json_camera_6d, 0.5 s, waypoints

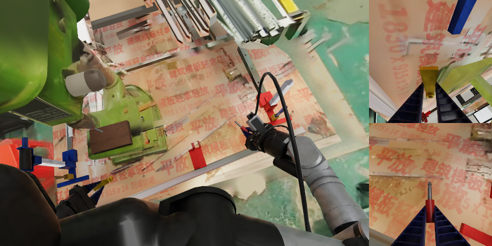R 250 28 808, -38 -27 88, 75 -65 12, 15. L -342 252 793, 29 -32 90, -48 -86 -15, 22. Camera 843, -11 -29 -95
{"right": {"position": [0.250, 0.028, 0.808], "rotation": [-0.545, -0.707, -0.451, 0.748, -0.653, 0.120], "gripper": 0.015}, "left": {"position": [-0.342, 0.252, 0.793], "rotation": [-0.829, 0.392, 0.400, -0.482, -0.863, -0.152], "gripper": 0.022}}

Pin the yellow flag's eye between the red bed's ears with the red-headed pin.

{"right": {"position": [0.236, 0.031, 0.805], "rotation": [-0.598, -0.647, -0.473, 0.666, -0.730, 0.158], "gripper": 0.000}, "left": {"position": [-0.322, 0.244, 0.786], "rotation": [-0.921, 0.094, 0.377, -0.267, -0.858, -0.438], "gripper": 0.000}}
